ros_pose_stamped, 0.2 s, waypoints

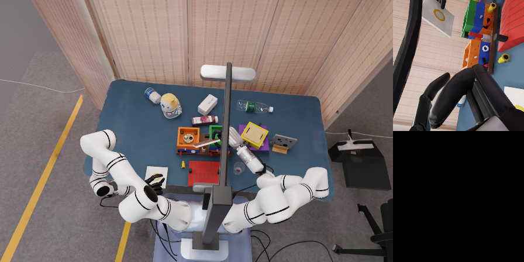R 368 -33 240, -5 90 -43, 80 29 52, 8, tips -14 96 114, -32 106 143, -32 73 91, -46 74 76, -62 80 65. L 197 208 164, 85 -52 -5, -15 -16 -98, 26, tips 17 90 117, 41 115 146, 35 74 84, 48 75 70, 64 78 60. Camera -183 38 1301, 49 1 -87, 4 -100 1
right_pose: {position: {x: 0.3681, y: -0.0333, z: 0.2400}, orientation: {x: -0.369, y: -0.760, z: -0.467, w: 0.260}}
right_gripper: {position: 0.0083}
right_thumb: {thumb_x: -0.0143, thumb_y: 0.0965, thumb_z: 0.1136}
right_index: {index_x: -0.0318, index_y: 0.1059, index_z: 0.1431}
right_middle: {middle_x: -0.0322, middle_y: 0.0734, middle_z: 0.0909}
right_ring: {ring_x: -0.0459, ring_y: 0.0741, ring_z: 0.0763}
right_little: {little_x: -0.0621, little_y: 0.0799, little_z: 0.0655}
left_pose: {position: {x: 0.1972, y: 0.2081, z: 0.1637}, orientation: {x: -0.421, y: 0.589, z: -0.635, w: 0.270}}
left_gripper: {position: 0.0264}
left_thumb: {thumb_x: 0.0167, thumb_y: 0.0904, thumb_z: 0.1172}
left_index: {index_x: 0.0414, index_y: 0.1151, index_z: 0.1463}
left_middle: {middle_x: 0.0354, middle_y: 0.0741, middle_z: 0.0842}
left_ring: {ring_x: 0.0484, ring_y: 0.0754, ring_z: 0.0699}
left_little: {little_x: 0.0644, little_y: 0.0785, little_z: 0.0601}

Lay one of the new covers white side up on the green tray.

right_pose: {position: {x: 0.3699, y: -0.0372, z: 0.2524}, orientation: {x: -0.408, y: -0.700, z: -0.464, w: 0.359}}
right_gripper: {position: 0.0000}
right_index: {index_x: -0.0318, index_y: 0.1057, index_z: 0.1430}
right_middle: {middle_x: -0.0322, middle_y: 0.0734, middle_z: 0.0908}
left_pose: {position: {x: 0.1831, y: 0.2291, z: 0.1066}, orientation: {x: -0.400, y: 0.600, z: -0.628, w: 0.293}}
left_gripper: {position: 0.0340}
left_thumb: {thumb_x: 0.0165, thumb_y: 0.0906, thumb_z: 0.1167}
left_index: {index_x: 0.0414, index_y: 0.1145, index_z: 0.1461}
left_little: {little_x: 0.0643, little_y: 0.0785, little_z: 0.0600}
